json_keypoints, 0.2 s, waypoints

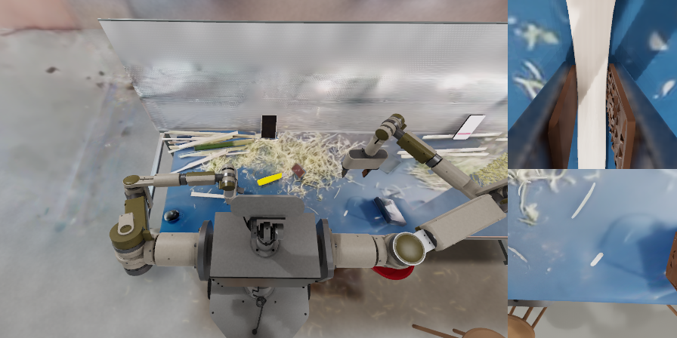R 379 -405 217, 0 0 -100, 2 -100 0, 84. L 351 138 14, 0 0 -100, -100 8 0, 15. Camera -154 29 1248, 47 0 -88, 1 -100 0
{"right": {"points": [379.6, -405.8, 336.8, 378.1, -353.3, 217.0, 380.5, -457.2, 216.5]}, "left": {"points": [350.6, 137.7, 134.5, 333.1, 139.1, 14.5, 368.3, 136.2, 14.5]}}

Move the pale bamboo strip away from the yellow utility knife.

{"right": {"points": [380.4, -404.6, 339.0, 378.9, -352.0, 219.2, 381.3, -456.0, 218.7]}, "left": {"points": [350.6, 137.7, 134.2, 339.4, 138.6, 14.3, 361.7, 136.8, 14.2]}}
